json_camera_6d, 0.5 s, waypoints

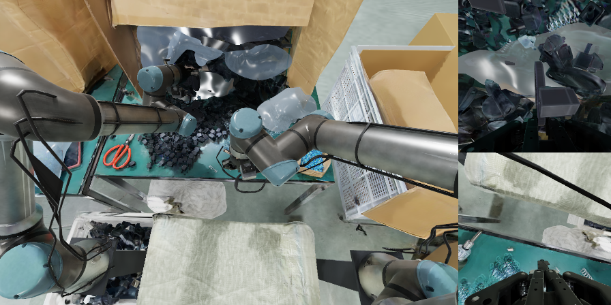R 39 59 744, 0 42 91, -98 19 -9, 2. L -162 -368 906, 31 -43 85, -95 -13 29, 13. Camera 745, -2 -45 -89
{"right": {"position": [0.039, 0.059, 0.744], "rotation": [0.206, 0.890, -0.406, -0.978, 0.186, -0.089], "gripper": 0.002}, "left": {"position": [-0.162, -0.368, 0.906], "rotation": [0.013, 0.892, 0.451, -0.949, -0.130, 0.285], "gripper": 0.013}}

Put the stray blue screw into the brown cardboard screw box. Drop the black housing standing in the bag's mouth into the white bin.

{"right": {"position": [0.190, 0.012, 0.694], "rotation": [0.608, 0.785, -0.116, -0.772, 0.552, -0.314], "gripper": 0.000}, "left": {"position": [-0.198, -0.321, 0.818], "rotation": [0.014, 0.891, 0.453, -0.949, -0.130, 0.286], "gripper": 0.000}}
